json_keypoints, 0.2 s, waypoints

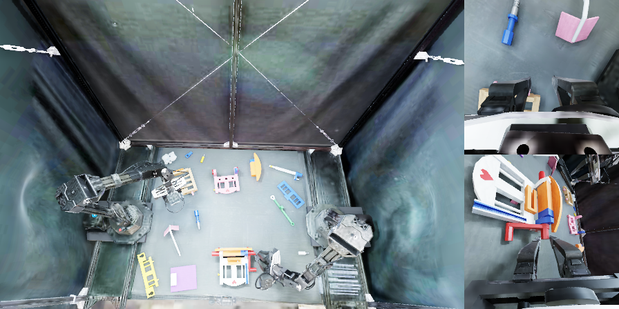R -135 -123 52, 49 72 -49, 68 3 73, 18. L 89 258 86, -34 -12 -93, -50 86 7, 31. Camera -262 9 1215, 47 -1 -88, 2 -100 2
{"right": {"points": [-193.7, -209.7, 110.7, -147.6, -123.7, 38.3, -122.0, -122.6, 65.7]}, "left": {"points": [129.1, 271.8, 198.2, 76.0, 279.6, 87.9, 101.7, 235.6, 84.3]}}

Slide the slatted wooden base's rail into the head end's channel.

{"right": {"points": [-193.7, -209.7, 110.6, -141.6, -123.5, 44.7, -128.0, -122.8, 59.4]}, "left": {"points": [145.8, 300.8, 197.8, 101.9, 311.2, 83.6, 122.4, 263.6, 83.2]}}
